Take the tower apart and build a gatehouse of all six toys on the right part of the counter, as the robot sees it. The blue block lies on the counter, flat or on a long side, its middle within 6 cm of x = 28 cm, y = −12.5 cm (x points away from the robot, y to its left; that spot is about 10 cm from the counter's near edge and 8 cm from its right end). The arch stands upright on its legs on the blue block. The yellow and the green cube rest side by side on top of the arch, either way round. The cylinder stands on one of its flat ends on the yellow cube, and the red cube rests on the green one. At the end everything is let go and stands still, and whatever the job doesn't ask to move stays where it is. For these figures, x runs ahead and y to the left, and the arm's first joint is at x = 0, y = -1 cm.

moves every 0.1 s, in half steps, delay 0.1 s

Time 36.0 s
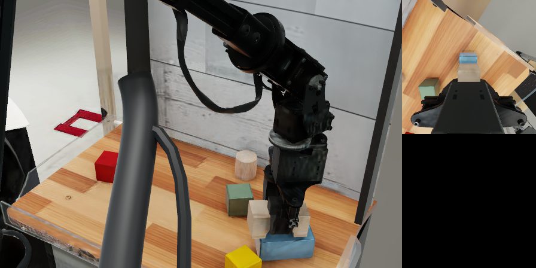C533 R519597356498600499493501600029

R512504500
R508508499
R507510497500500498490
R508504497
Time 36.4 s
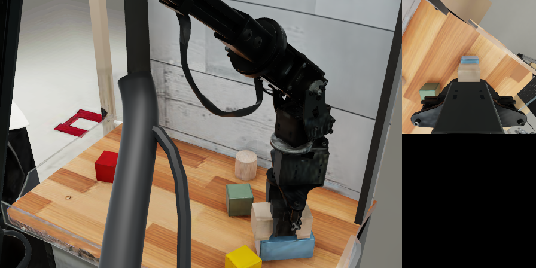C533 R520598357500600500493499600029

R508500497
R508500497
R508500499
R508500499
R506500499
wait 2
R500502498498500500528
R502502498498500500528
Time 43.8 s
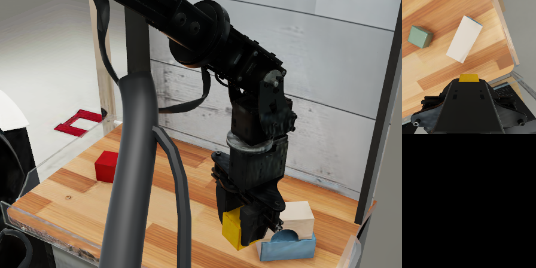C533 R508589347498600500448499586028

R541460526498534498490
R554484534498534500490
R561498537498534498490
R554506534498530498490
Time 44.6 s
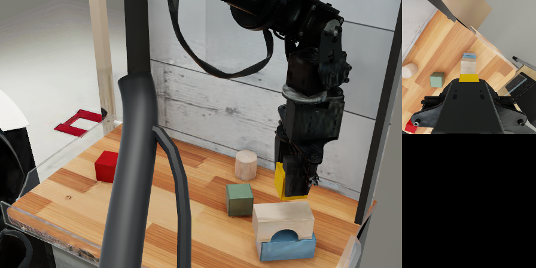C533 R522585357499600500487499599028

R517508506501508496490
R512508502501504496490
R508508501
R508506501
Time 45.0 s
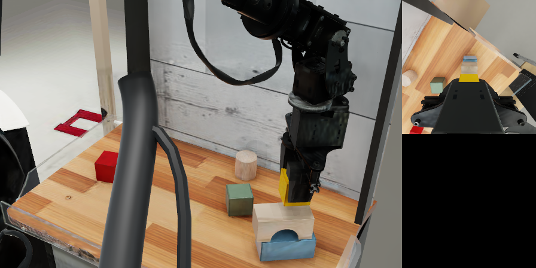C533 R523587357498600499492500600028

R506506499
R504508499
R505510497
R503508496
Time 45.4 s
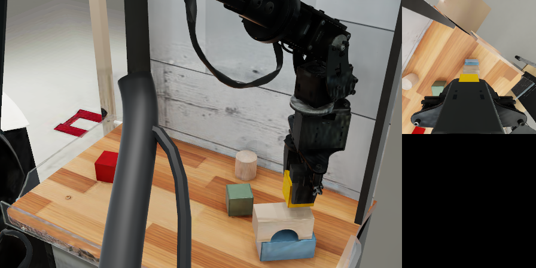C533 R524588358500600501492499600028

R501504496
hold
hold
R503502496
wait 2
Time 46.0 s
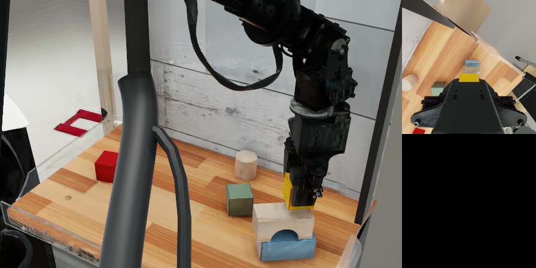C533 R524589358500600501492499600028

R507502497
R510504497500502500490
R507508497498502502490
R503510496
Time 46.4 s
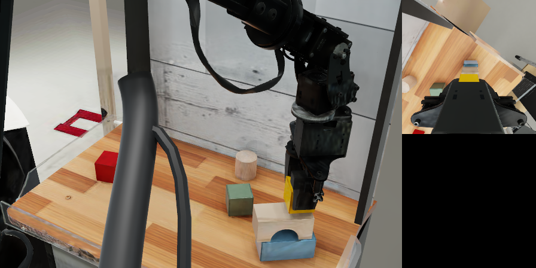C533 R525590357500600500493500600028

R502510498498500502490
R502508498
R502504498
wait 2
R502504498
hold
R502502498500500500530
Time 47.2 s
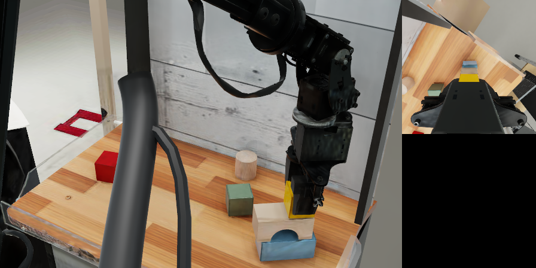C533 R525591357499600500493500600028

R500502498500500500530
R502500500500500500521
R502496502
R500496502
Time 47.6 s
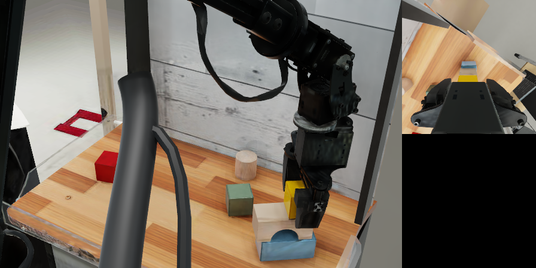C533 R525592357498600499494501600055

R502496500
hold
R502464514505498495500
R502432527510498489500
R499430524507498493500
R498432516
R482452530502498500500
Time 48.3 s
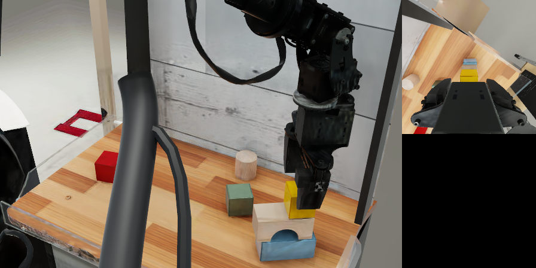C533 R524585358500600501494499600055

R467468544
R455488558500496502500
R450500566
R451506562498496502500
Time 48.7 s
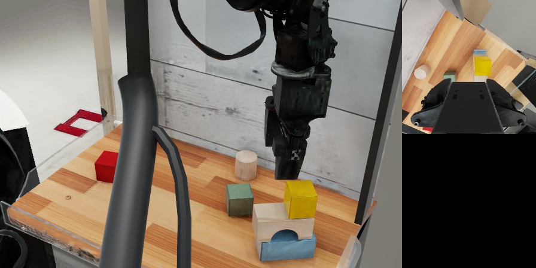C533 R518581364499600500495500600055

R454522554
R457536544
R472526528
R484534512
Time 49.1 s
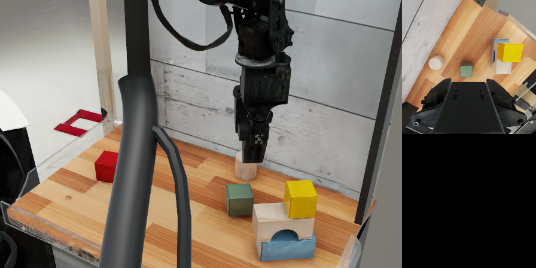C533 R512584374501600501494500600055

R491546505
R490544499
R490536499
R492532501
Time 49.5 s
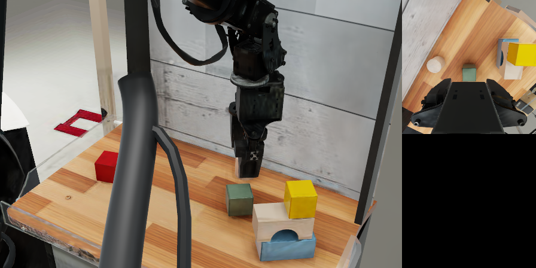C533 R511590375501600501493499600055

R490530499
R490526499
R492522501
R492520501
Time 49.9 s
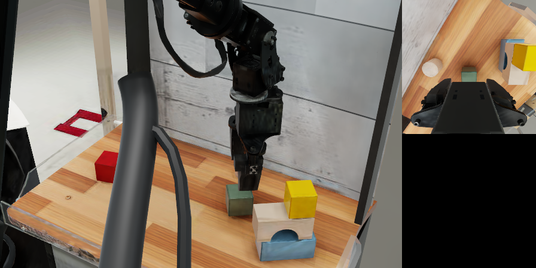C533 R511595375501600501493499600055

R490514501
R490516501
R490518501
R490516499
